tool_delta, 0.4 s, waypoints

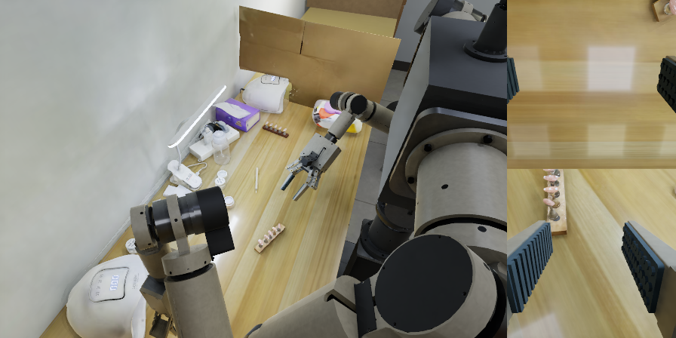R 107 704 596, -59 62 -51, -65 0 76, 43. L -143 657 240, 1 100 2, 37 -2 93, 76. Camera 786, 0 71 70, 100 0 0

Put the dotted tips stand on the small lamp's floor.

R503469519507514495501
